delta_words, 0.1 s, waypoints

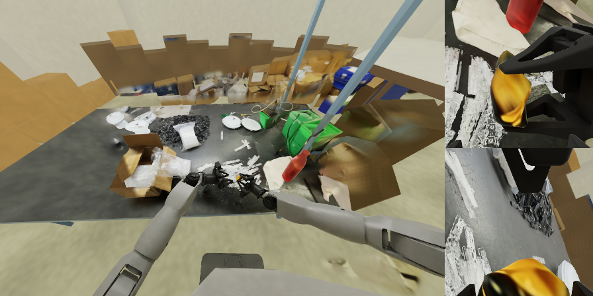R 96 699 367, -70 14 70, 23 -88 41, 54. L 28 668 350, 91 34 23, 34 -32 -88, 59. Base. Camera 863, -1 75 66, 100 2 0

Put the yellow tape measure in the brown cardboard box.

R tipnear 1 tipleft 1 close 40 L left 1 down 5 away 3 ccw 1 open 1 B500500500
